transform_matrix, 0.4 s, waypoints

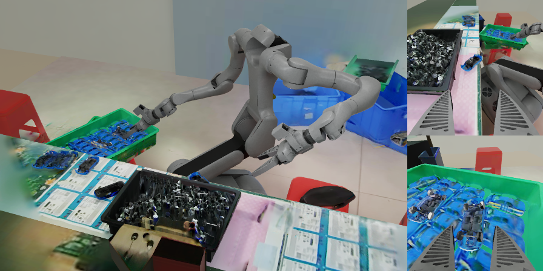R 577 -482 -171, 63 -44 -65, -60 -80 -4, 88. L 205 421 163, 56 -43 -71, -61 -79 -1, 100. Camera 837 1549 1178, -28 -78 -56, -94 34 0
right matrix: 0.498 -0.601 0.625 0.577 -0.415 -0.798 -0.436 -0.482 0.761 -0.042 -0.647 -0.171; gripper: 0.088
left matrix: 0.555 -0.615 0.561 0.205 -0.439 -0.789 -0.430 0.421 0.706 -0.008 -0.708 0.163; gripper: 0.100

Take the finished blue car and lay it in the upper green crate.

right matrix: 0.502 -0.598 0.624 0.569 -0.413 -0.800 -0.435 -0.476 0.760 -0.039 -0.649 -0.153; gripper: 0.090
left matrix: 0.554 -0.615 0.561 0.205 -0.440 -0.788 -0.430 0.421 0.706 -0.009 -0.708 0.163; gripper: 0.101
